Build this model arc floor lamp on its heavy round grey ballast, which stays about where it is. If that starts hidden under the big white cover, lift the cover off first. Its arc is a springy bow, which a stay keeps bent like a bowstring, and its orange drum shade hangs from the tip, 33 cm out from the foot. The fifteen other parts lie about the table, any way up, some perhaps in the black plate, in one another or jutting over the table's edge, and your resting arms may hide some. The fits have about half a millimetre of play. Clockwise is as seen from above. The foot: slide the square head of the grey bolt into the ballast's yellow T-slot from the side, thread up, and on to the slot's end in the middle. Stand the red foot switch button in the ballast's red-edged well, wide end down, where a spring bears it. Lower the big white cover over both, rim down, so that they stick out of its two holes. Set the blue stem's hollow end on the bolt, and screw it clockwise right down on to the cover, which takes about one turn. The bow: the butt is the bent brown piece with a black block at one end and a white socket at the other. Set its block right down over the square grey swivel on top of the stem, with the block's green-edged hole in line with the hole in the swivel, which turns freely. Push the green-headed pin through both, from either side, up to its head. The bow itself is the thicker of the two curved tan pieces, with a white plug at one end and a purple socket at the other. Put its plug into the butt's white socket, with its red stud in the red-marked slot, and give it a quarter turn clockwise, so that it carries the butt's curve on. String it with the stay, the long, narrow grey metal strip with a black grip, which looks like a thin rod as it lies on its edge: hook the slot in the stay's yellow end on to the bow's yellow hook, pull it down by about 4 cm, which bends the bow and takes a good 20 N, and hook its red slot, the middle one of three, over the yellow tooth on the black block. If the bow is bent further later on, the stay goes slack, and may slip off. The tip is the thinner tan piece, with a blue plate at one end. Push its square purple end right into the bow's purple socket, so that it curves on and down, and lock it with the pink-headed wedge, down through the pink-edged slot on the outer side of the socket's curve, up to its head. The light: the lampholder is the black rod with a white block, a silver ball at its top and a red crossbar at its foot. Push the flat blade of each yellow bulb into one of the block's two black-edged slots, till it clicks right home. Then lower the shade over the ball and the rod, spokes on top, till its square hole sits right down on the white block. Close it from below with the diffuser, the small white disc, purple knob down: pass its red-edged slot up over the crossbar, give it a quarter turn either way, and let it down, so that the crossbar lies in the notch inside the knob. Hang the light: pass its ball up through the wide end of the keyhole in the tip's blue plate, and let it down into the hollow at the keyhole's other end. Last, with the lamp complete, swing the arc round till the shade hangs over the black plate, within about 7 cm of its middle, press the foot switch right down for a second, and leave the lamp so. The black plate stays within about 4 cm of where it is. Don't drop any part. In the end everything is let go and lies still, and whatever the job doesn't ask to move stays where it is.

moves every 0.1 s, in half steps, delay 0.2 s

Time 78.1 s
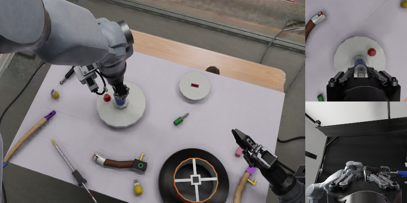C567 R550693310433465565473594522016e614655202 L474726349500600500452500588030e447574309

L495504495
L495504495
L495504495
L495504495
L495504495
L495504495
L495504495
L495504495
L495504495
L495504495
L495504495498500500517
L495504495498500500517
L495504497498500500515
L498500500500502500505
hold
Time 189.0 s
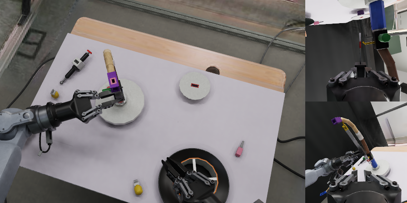C567 R507687290439529574576547545017e627631196 L480699339596495527473486595018e396676233

L491544496493498506490
L489542497494498508490
L489540499494500508490e491494504
L490538500496500507490
L490538500495498505490
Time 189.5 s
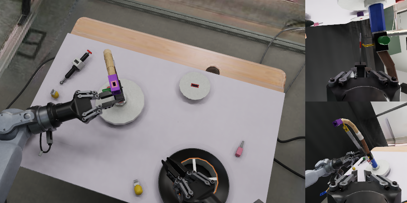C567 R507687290439529574576547545017e627631196 L480700339596495526473485595018e396677233

L493538498493498504490
L489536499493498504490
L487536497491498506490
L485536498492498508490
L483536496492498510490
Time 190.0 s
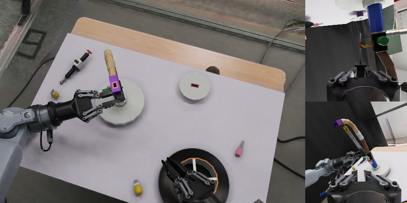C567 R507687290439529574576547545017e627631196 L480701340596495526473484595018e396676234

L487536497494496508490
L490534500493496504490
L492534500495498503490
L488534501497498505490
L488532503498498507490
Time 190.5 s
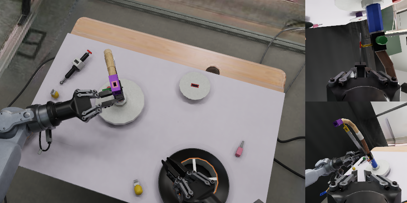C567 R507687290439529574576547545017e627631196 L479700340596495527473483595018e396676234

L488530503498498507490
L491522504497498505490
L491516504497498505490
L492518502497498505490
L492522500495498505490
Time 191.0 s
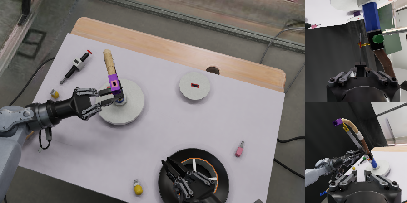C567 R507687290439529574576547545017e627631196 L479699341596495527473480594018e396676235

L493526498495500505490
L493528498495500503490
L493528498495498503490
L493528498493498504490
L493528496493498504490
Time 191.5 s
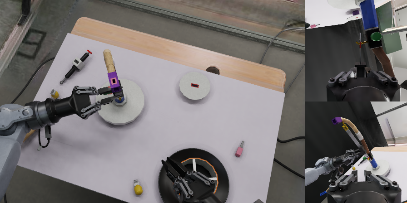C567 R507687290439529574576547545017e627631196 L479698342596495527473479594018e396676235

L493528496493498504490
L493528496493500506490
L493530496493500506490
L493530496495498503490
L493528498495498503490
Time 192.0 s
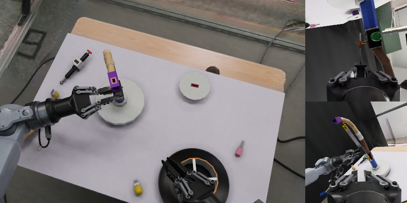C567 R507687290439529574576547545017e627631196 L479698342596495527473480594018e396676235

L493528498493498504490
L493530498493500506490
L493530498493500506490
L493522498495500503490
L496514499497498503490
L498508500498498500490
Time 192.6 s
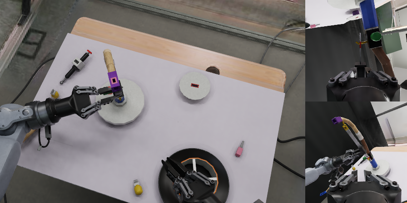C567 R507687290439529574576547545017e627631196 L479698342596495526473480594018e396676235

L498502500500500500490
hold
L498504500
L498504500
L498504500
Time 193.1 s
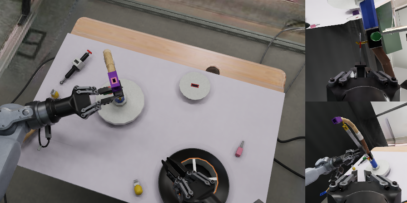C567 R507687290439529574576547545017e627631196 L479698342596495526473479594018e396676235

L498504500
L498504500
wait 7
L498502500500500500518
L500502502500500500518
L500502500500498500516
L501502498500500500505
L489502490
L474502488
L452500487
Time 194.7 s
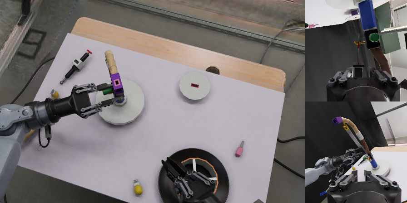C567 R507687290439529574576547545017e627631196 L478699341596495527473480594034e395676235

L439496486
L441482479485494489516
L453464477470490479516
L465452467459488469511
L468440469452486464500
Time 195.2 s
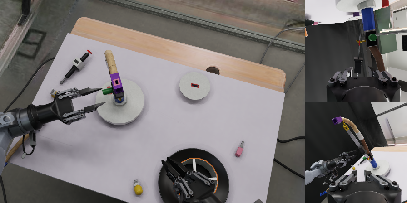C567 R507687290439529574576547545017e627631196 L465697337595491531468494595047e390672228

L470442468448484465500e467460416
L470442472449482467500e464452414
L473450474446484472500
L470450481446484472500
L468450487446484472500
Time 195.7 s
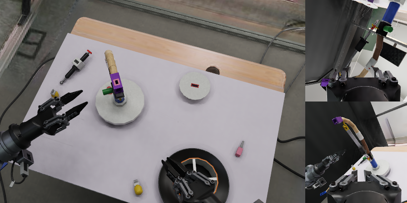C567 R507687290439529574576547545017e627631196 L455686332583485554459550576050e384664208

L468454494444486475500
L467460502445488477500
L465464507445488477500
L464472513447490478500
L466480519452492479500e459446508
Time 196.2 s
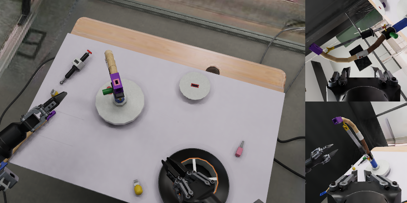C567 R507687290439529574576547545017e627631196 L445679332571501571468590530050e380652194

L465488527454494482500e440432531
L470500528453496485500
L467506533453496483500
L462514538453496483500e444424572
L458528547451494485500e442416589
